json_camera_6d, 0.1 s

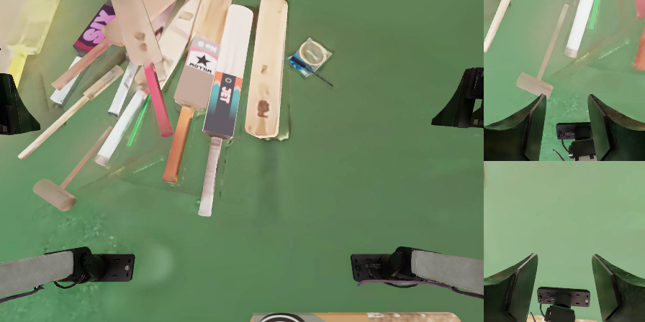R 433 -85 493, -8 -20 98, 100 3 9, 63. L -438 -76 477, 0 -20 98, 100 6 1, 47. Camera 731, 0 -33 -95
{"right": {"position": [0.433, -0.085, 0.493], "rotation": [0.050, -0.979, -0.199, 0.995, 0.033, 0.090], "gripper": 0.063}, "left": {"position": [-0.438, -0.076, 0.477], "rotation": [0.064, -0.978, -0.197, 0.998, 0.063, 0.011], "gripper": 0.047}}

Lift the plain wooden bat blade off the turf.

{"right": {"position": [0.387, -0.132, 0.519], "rotation": [0.253, -0.907, -0.336, 0.913, 0.109, 0.393], "gripper": 0.062}, "left": {"position": [-0.392, -0.094, 0.487], "rotation": [0.391, -0.857, -0.336, 0.919, 0.382, 0.095], "gripper": 0.046}}
